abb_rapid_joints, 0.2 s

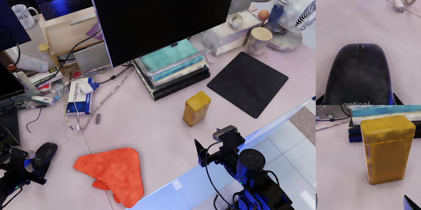R joints -2 5 1 -11 -1 4, 239 -310 103, 95 -1 -31, -4 -100 -8, 87. L joints 5 119 67 4 39 38, 482 230 19, 52 -61 -60, -75 -66 1, 59. Camera 82 -22 764, 45 -26 -85, -50 -87 0
T_ROB_R: MoveAbsJ [-2.0,5.3,0.7,-11.1,-1.3,3.5], vmax, fine, tool0;
T_ROB_R: g_MoveTo 87.4;
T_ROB_L: MoveAbsJ [4.6,118.9,66.7,3.7,39.3,38.5], vmax, fine, tool0;
T_ROB_L: g_MoveTo 59.1;

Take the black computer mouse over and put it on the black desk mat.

T_ROB_R: MoveAbsJ [-1.5,18.4,5.9,-5.0,-13.3,-1.5], vmax, fine, tool0;
T_ROB_L: MoveAbsJ [4.1,112.0,70.7,-8.2,41.9,40.8], vmax, fine, tool0;
T_ROB_L: g_MoveTo 18.2;
